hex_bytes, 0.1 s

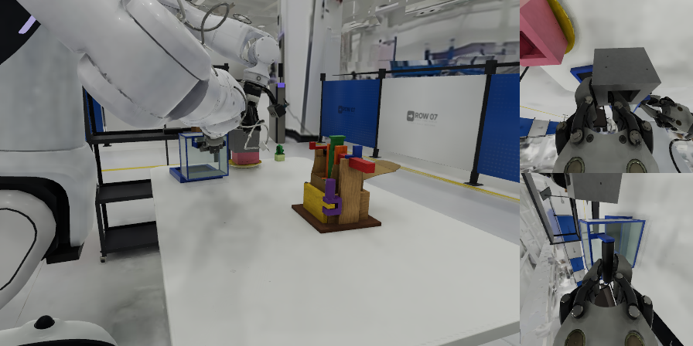R -135 143 900, -22 47 86, 23 88 -42, 19. L -58 127 1054, -25 96 -14, 32 -6 -95, 18. Camera 267, 0 24 97, 100 0 0

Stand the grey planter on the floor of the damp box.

800800800800800800FFF7CA7657C07F57FF7CCFFF
